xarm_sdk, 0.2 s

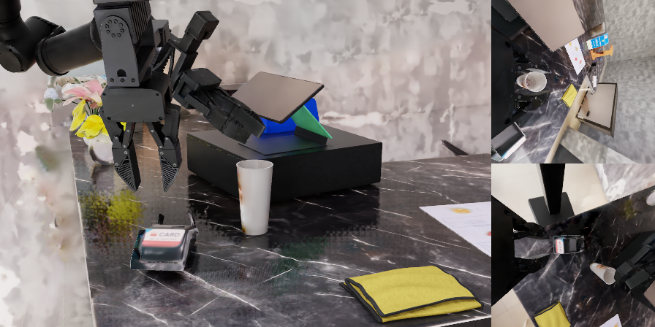R 264 -172 167, 11 29 -95, 95 -32 1, 39. L 454 18 188, 63 -57 -53, -67 -75 0, 48. Camera 225 -1017 416, 20 94 -26, 98 -21 -1
right.set_servo_cartesian([264.4, -171.8, 166.9, 179.5, -18.0, 71.8])
right.set_gripper_position(321)
left.set_servo_cartesian([454.0, 17.7, 188.4, 179.5, -58.0, -41.3])
left.set_gripper_position(392)

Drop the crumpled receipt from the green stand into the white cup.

right.set_servo_cartesian([264.6, -172.0, 167.0, 179.5, -17.9, 71.8])
right.set_gripper_position(330)
left.set_servo_cartesian([455.2, 17.1, 231.9, 180.5, -59.8, -42.1])
left.set_gripper_position(616)
